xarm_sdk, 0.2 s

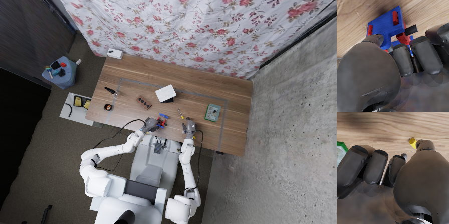R 503 -183 61, 23 31 -92, -89 44 -8, 29, tips -27 -150 234, -25 -188 233, 0 -139 141, 17 -145 132, 34 -150 121. L 416 27 71, -1 -29 -96, 100 7 -3, 9, tips -36 158 230, -37 177 230, -8 139 139, 10 147 132, 30 150 125. Camera 310 -83 1305, 19 5 -98, 25 -97 0
right.set_servo_cartesian([502.6, -183.2, 61.1, -175.2, 22.4, -114.7])
right.set_gripper_position(263)
right.move_thumb(-27.4, -150.3, 234.3)
right.move_index(-25.2, -188.2, 233.5)
right.move_middle(-0.3, -138.9, 141.4)
right.move_ring(17.4, -144.6, 131.6)
right.move_little(34.0, -149.8, 121.2)
left.set_servo_cartesian([416.2, 26.6, 70.9, -178.2, 17.0, 94.4])
left.set_gripper_position(77)
left.move_thumb(-36.4, 158.3, 230.1)
left.move_index(-36.9, 176.7, 229.6)
left.move_middle(-8.4, 139.1, 139.3)
left.move_ring(9.9, 146.7, 132.5)
left.move_little(30.1, 149.7, 124.9)

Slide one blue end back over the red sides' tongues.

right.set_servo_cartesian([502.5, -183.2, 60.9, -175.2, 22.4, -114.7])
right.set_gripper_position(253)
right.move_thumb(-27.7, -149.8, 234.5)
right.move_index(-25.0, -187.5, 233.3)
left.set_servo_cartesian([422.6, 26.4, 70.9, -178.2, 17.0, 94.4])
left.set_gripper_position(0)
left.move_thumb(-36.4, 158.2, 230.2)
left.move_middle(-8.4, 139.1, 139.4)
